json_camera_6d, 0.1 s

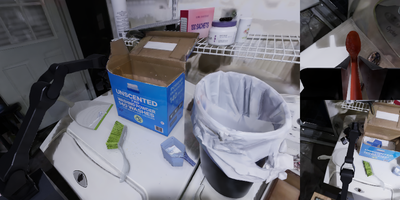R -202 -73 871, 4 40 92, 97 -24 6, 12. Camera 487, -7 -82 -57
{"arm": {"position": [-0.202, -0.073, 0.871], "rotation": [-0.248, -0.884, 0.397, 0.968, -0.244, 0.061], "gripper": 0.012}}

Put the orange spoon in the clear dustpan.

{"arm": {"position": [-0.202, -0.075, 0.868], "rotation": [-0.248, -0.882, 0.401, 0.968, -0.246, 0.058], "gripper": 0.000}}
